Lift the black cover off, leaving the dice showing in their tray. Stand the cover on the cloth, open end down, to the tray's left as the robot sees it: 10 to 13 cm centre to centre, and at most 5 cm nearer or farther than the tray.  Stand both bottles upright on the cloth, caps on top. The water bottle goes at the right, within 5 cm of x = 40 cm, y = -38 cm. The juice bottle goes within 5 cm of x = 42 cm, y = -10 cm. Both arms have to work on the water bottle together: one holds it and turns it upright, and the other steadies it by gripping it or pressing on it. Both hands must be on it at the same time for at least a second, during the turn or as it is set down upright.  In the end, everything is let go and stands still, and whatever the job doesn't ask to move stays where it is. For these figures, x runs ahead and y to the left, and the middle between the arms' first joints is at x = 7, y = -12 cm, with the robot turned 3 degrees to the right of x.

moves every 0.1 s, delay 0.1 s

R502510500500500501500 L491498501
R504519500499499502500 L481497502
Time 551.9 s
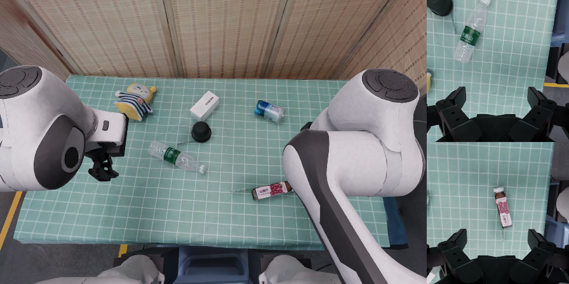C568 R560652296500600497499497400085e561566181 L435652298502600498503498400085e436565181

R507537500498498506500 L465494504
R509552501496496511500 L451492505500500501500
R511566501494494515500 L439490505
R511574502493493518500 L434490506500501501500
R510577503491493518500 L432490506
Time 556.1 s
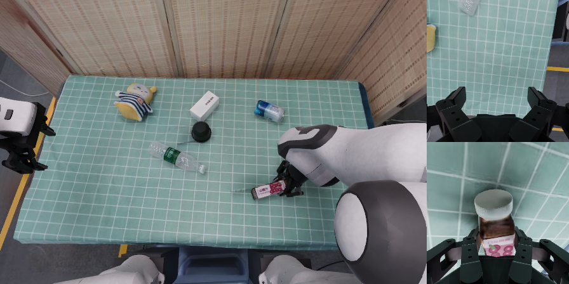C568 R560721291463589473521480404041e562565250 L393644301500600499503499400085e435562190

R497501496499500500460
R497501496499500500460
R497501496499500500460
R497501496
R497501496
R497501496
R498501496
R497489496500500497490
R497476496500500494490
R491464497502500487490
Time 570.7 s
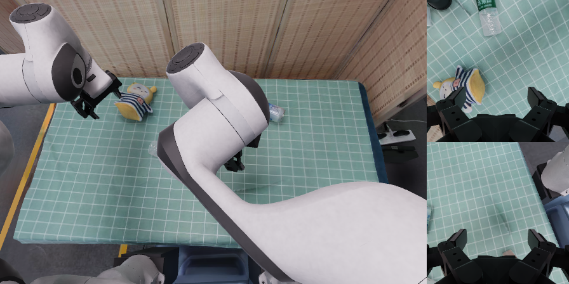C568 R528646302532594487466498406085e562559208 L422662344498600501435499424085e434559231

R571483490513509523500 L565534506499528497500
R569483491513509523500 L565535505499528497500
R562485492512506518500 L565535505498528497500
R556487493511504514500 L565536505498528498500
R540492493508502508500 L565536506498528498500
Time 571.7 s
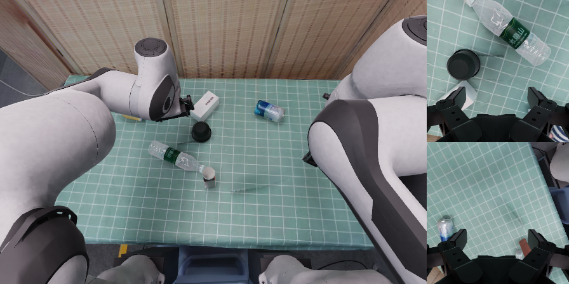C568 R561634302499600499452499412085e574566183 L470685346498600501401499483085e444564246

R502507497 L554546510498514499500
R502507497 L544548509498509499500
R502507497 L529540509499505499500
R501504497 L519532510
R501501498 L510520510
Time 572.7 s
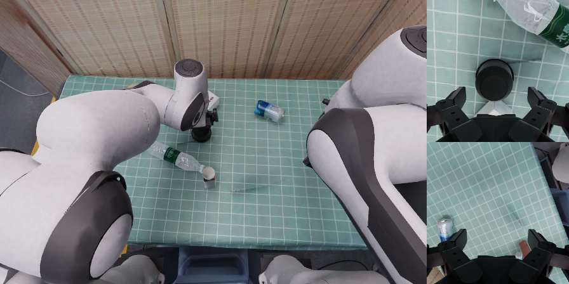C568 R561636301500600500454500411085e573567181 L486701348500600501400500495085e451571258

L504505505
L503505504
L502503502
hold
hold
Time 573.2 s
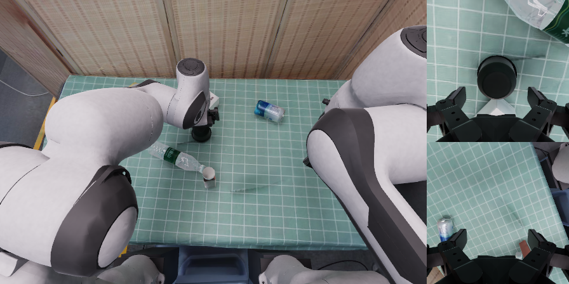C568 R561636301500600500454500411085e573567181 L487703349500600501400500495085e451572260

L499498498
L499497498
L499498498
L499498498
L499498498
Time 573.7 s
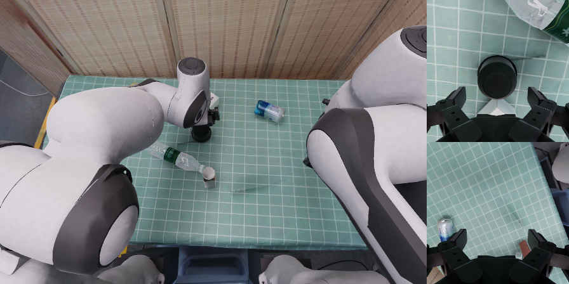C568 R561636301500600500454500411085e573567181 L487703349500600500400500495085e451572260

L499498498
L499498498
L499498498
L499498498
L499498498
L499499498
L499500498
L499500498
L499501498
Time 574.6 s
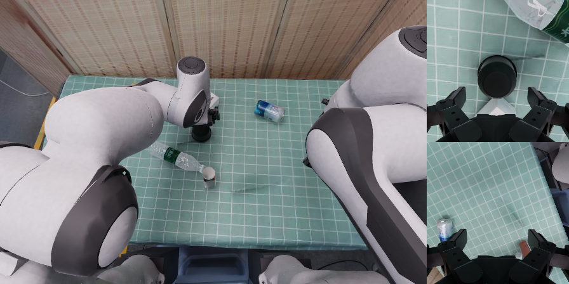C568 R561636301500600500454500411085e573566181 L487703349500600500400500495085e451572260

L499501498
hold
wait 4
L501514503
L502528504502501500500
L502539505
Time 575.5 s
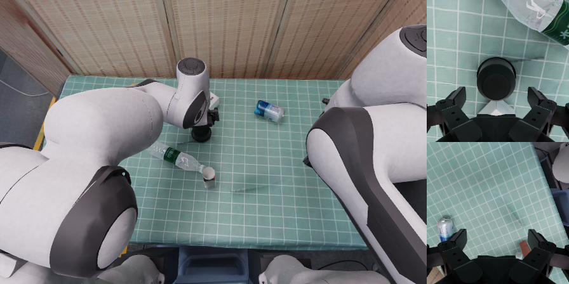C568 R561636301500600500454500411085e573566182 L487704348500600500400500495085e452573261

L503548505
L503545505
L503538506
L503526507
L503516507500499500500
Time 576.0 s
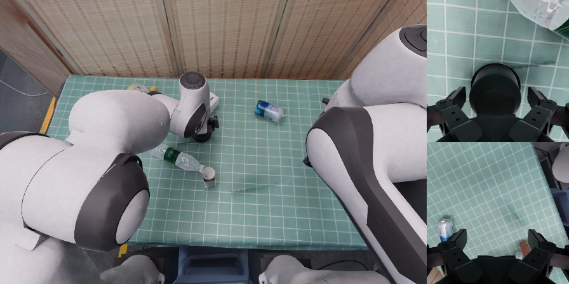C568 R561636301500600500454500411085e573566182 L486716347500600500400500497085e453576265

L503510508500499500493
L503507508500499500493
L503507508500499500460
L503507508500498500460
L502507507500498500460
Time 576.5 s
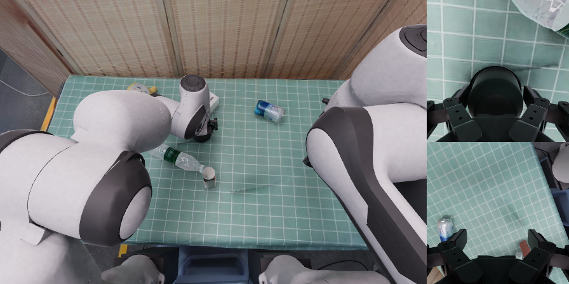C568 R561636301500600500454500411085e573566182 L486717347500600500400500497068e454577266

L502507507500498500460
L502507506500498500460
L502507506499498500460
L501504505
L501502503498498501490
L501496503
L501491503
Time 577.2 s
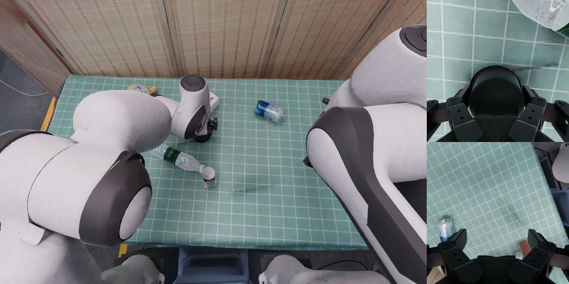C568 R562636301500600500454500411085e573566182 L486717347500600500400500497068e453577266

L501481503
L502472504
L488467506
L475466508500497499490
L458475511
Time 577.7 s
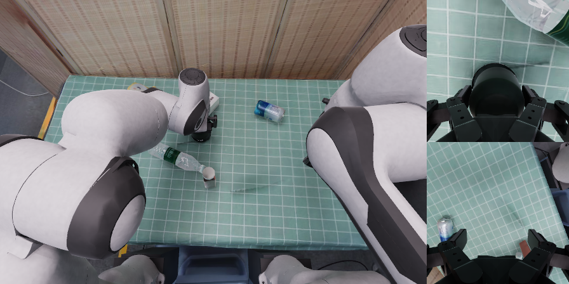C568 R562636301500600500454500411085e573566182 L485709348499600499400499496068e451574263

L445486511501499499490
L438498507
L438507503
L452520502
L466530502
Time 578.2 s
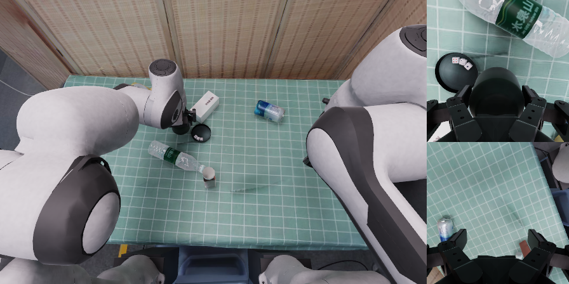C568 R562636301500600500454500411085e573566182 L465706350498600499400498496068e445571260

L483533503
L495535504
L501531506
L502526507
L502520508
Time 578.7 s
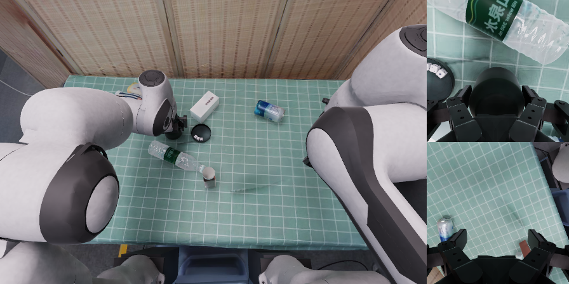C568 R561636301500600500454500411085e573566182 L458715348499600499400499496068e443574264

L502516509
L502512509
L502509509
L502508510
L502508509
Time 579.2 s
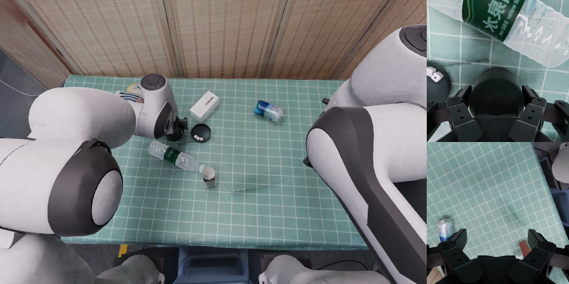C568 R561636301500600500454500411085e573566182 L458718348499600499400499496068e444575266

L502508509
L502508509
L501508509
L501508508
L500507506
L500507504
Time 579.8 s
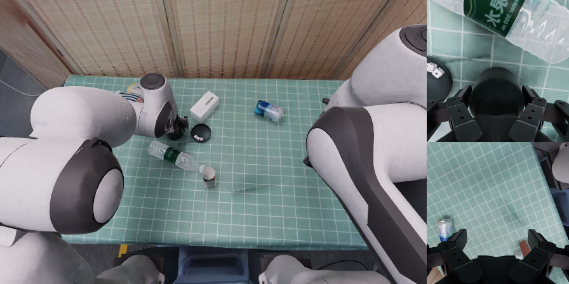C568 R561636301500600500454500411085e573566182 L458718350500600501400500495068e444576267

L499507502
L499507500
L499507500
L499507499
L499507499499500500516
L499507499499500500516
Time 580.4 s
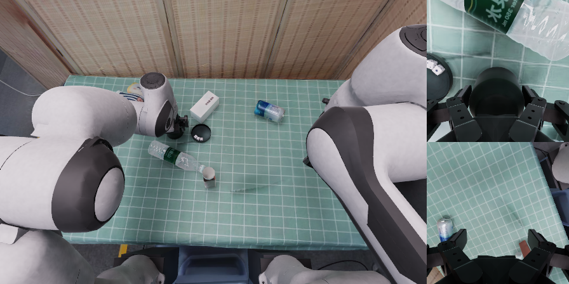C568 R561636301500600500454500411085e573566182 L459718350500600501400500495068e444576268

L499506499499500500516
L499504500499500500510
L499486500
L499469501
L499449499501498500500
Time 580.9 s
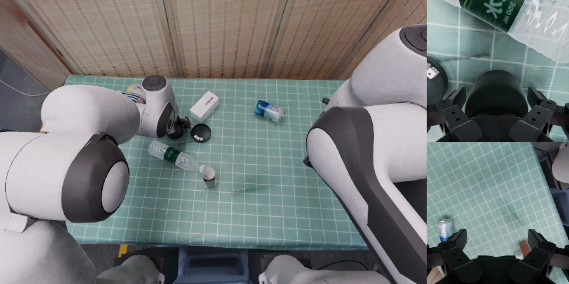C568 R561636301500600500454500411085e573566182 L459722351500600500400500495084e444577268

L498433494500496501500
L499431485500489501500
L499436478501481501500
L501446470501476501500
L502456461501474501500
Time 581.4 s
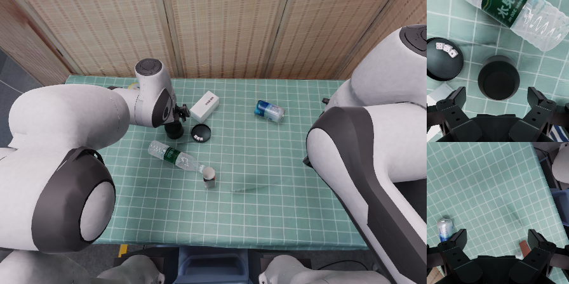C568 R561636301500600500454500411085e573566182 L459703353500600503402501482084e443571259

L502462456501473502500
L502464453502472502500
L501467451502472503500
L500469449502472504500
L499477447502472504500
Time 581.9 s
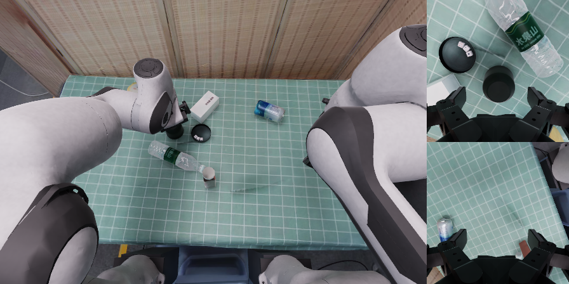C568 R561636301500600500454500411085e573566182 L463694344499600505413502450084e443564248

L499484445502473504500
L498494446502473504500
L498501448502473504500
L499508453503473504500
L500513457504473504500
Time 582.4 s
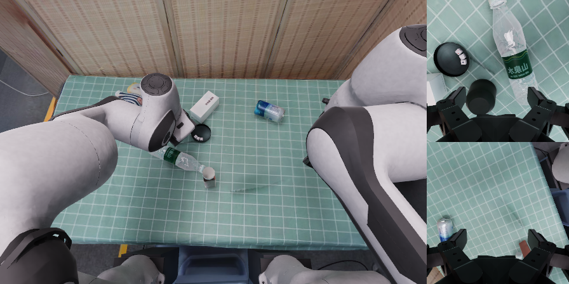C568 R561636301500600500454500411085e573566182 L465695331493600505435499424084e442561239

L499516462504475504500
L498517467503477504500
L497517475503483503500
L496517482503488503500
L497512486502493502500
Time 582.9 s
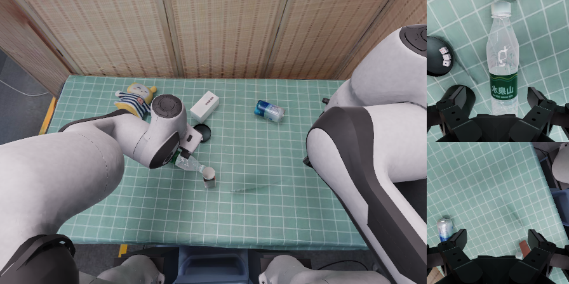C568 R561636301500600500454500411085e573566182 L465703323489599505456499410084e443561239

L498506489501496502500
L498500491501498501500
L498497492
L498495492
L497495492
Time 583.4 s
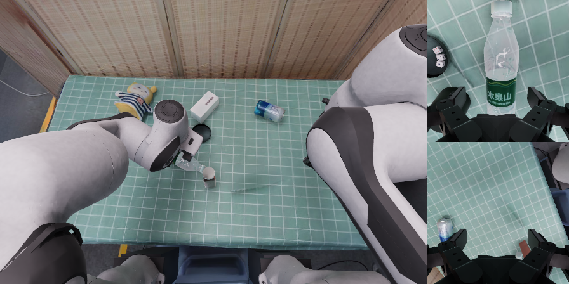C568 R561636301500600500454500411085e573566182 L465705322489599504458499409084e443562241

L498495492
L498495492
L499495494
L499495496
L499497498
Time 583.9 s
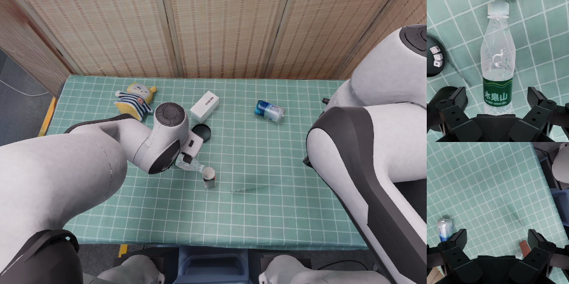C568 R561636301500600500454500411085e573566182 L465704320488599505459499409084e443561240

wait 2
L499502501
L500502502
L500502502
L500502502
L500502502
L500502502
L500502502
L500502502
L500502502
L500501502
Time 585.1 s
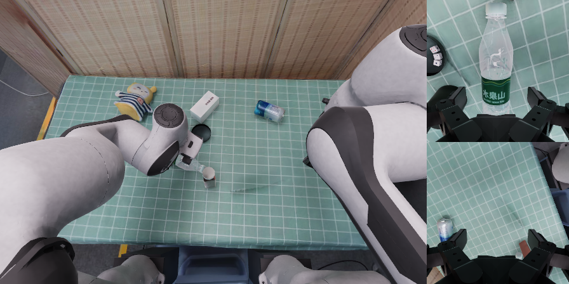C568 R561636301500600500454500411085e573566182 L464704319488599505459500409084e443561238

L501500502
L501500503
L501500502
hold
hold
hold
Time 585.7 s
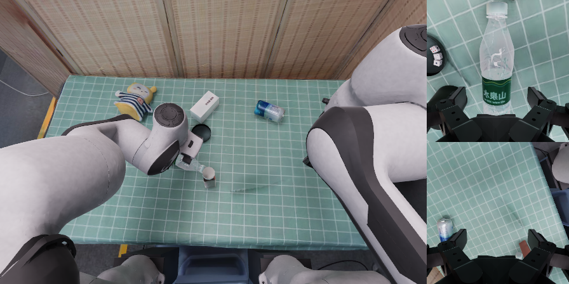C568 R561636301500600500454500411085e573566182 L465704320488599505459500409084e443562240

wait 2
L500514503501500500500
L500528505502501500500
L498539504
L496545502
L495540502
L494532503499498500500
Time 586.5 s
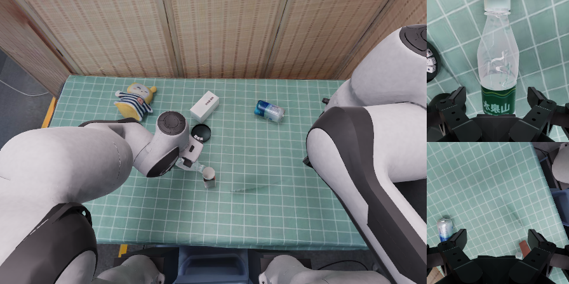C568 R561636301500600500454500411085e573566182 L464715320488599507457501410084e445565248

L495519504500498500487
L497509504500498500487
L498502504501498500491
L498499504
L498498503
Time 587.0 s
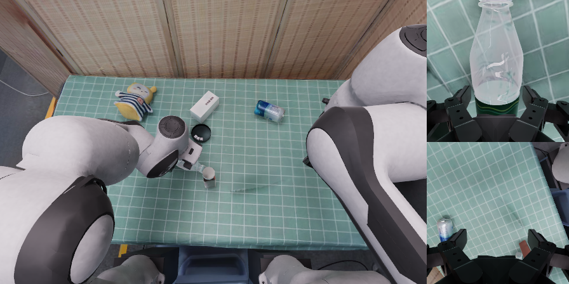C568 R561636301500600500454500411085e573566182 L464721320488599506458500409071e446568254

L497498502
L498499501
hold
hold
L502499499
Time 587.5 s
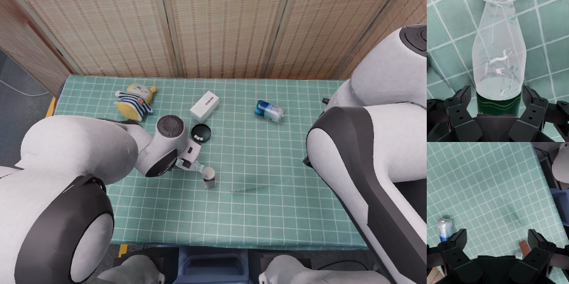C568 R561636301500600500454500411085e573566182 L463720321488599506459501409071e446568254

L502499499500500501460
L501499499500500501460
L499499499500500500460
L499499499499500500460
L498500499499500500460
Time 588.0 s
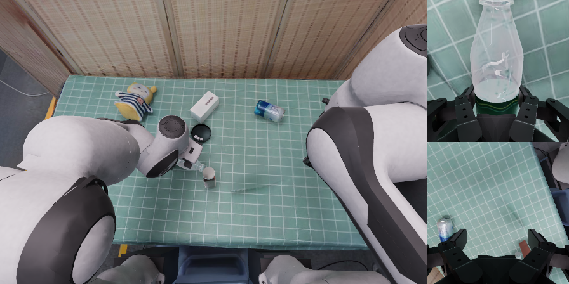C568 R561636301500600500454500411085e573566182 L463720321488599507459501409053e446568254

L498500499499500500460
L498500499499500500460
L498500499499500500460
L498500499
L498500499
L498500499
L498500499
L497487499
L496474499498499500490
L500452503495502495490
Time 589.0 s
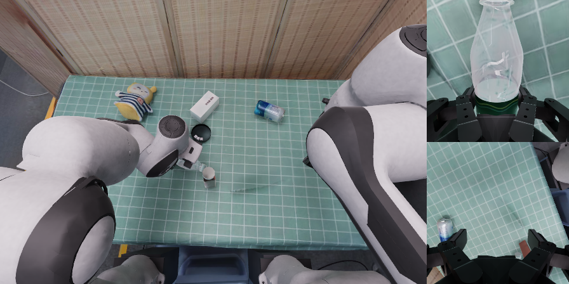C568 R561636301500600500454500411085e573566182 L463720321488599506460501408052e446567251

L504431507494505490490
L513418511492508485490
L520414511490511481490
L532424508489513479490
L544437505488514477490
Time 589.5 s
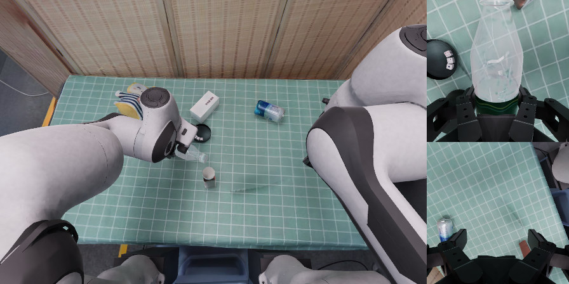C568 R561636301500600500454500411085e573566182 L468696326505600496454499411052e443562241

L555454502486514477490
L562467501485514477490
L567474499484514477490
L570479498483514477490
L573481494482513476490
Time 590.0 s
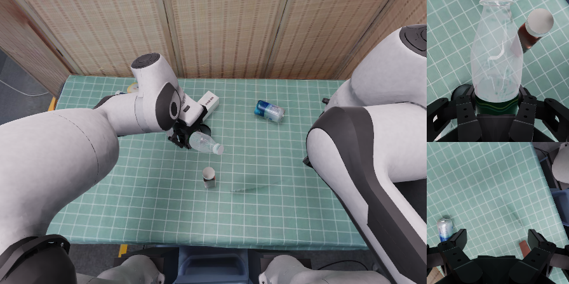C568 R561636301500600500454500411085e573566182 L488683325528593477442498419052e443562241

L574481491482513476490
L576481486481513476490
L576480482481513477490
L578480478480513477490
L578480476480513477490
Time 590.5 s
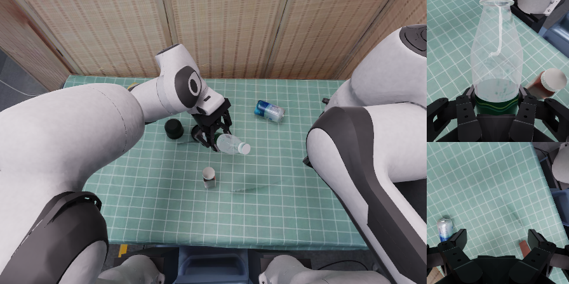C568 R561636301500600500454500411085e573566182 L511679319543578455431496427052e447567252

L579482474479512477490
L579482473479512477490
R498509500500503500500 L578486472478512478490
R497517500500507500500 L576489473477512478490
R496528500500514500500 L570499475476512478490
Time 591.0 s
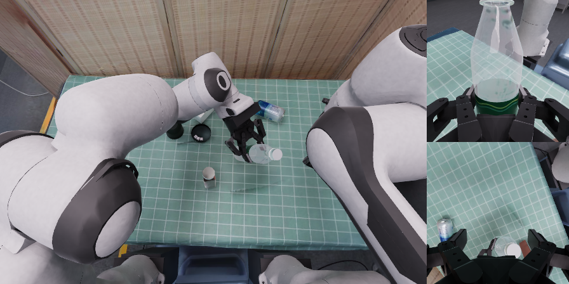C568 R561637301500600499452499412085e573566182 L540678306549552430420495440052e454579267

R495537502501519500500 L564508479475511478490
R496541503502522499500 L554521484476510479490
R498542504502522500500 L546530489476509480490
R499537504501519500500 L533528497481506483490
R500532505501515500500 L524522504486503485490
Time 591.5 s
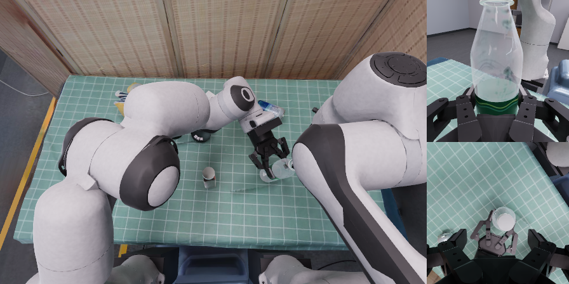C568 R560649300500600499432499426085e572566182 L557692296545525414412494452052e462599282

R500522506502509500500 L516504509491501488490
R500514506502505500500 L511488511494500489490
R500508506502503501500 L510483511497500491490
R500505506502502501500 L509483509498499492490
R500505506 L508484507498499493490
